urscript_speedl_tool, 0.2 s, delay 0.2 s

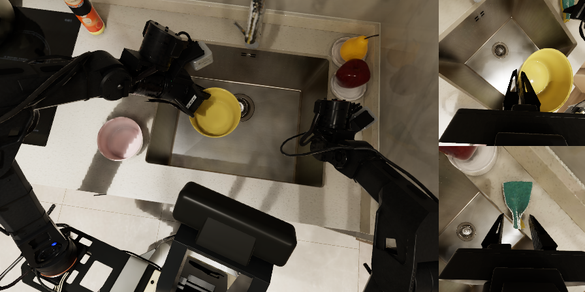R 312 649 165, 50 79 35, 57 0 -82, 47. L -32 546 238, 62 77 18, 51 -22 -83, 5. Camera 677, 0 98 20, 100 0 0

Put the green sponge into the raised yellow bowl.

speedl(in_tool([0.008, 0.001, -0.001, -0.02, 0.03, 0.03]), a=5) # right
rq_move(255) # right
speedl(in_tool([0.000, 0.000, 0.000, 0.00, 0.00, 0.00]), a=5) # left
rq_move(255) # left
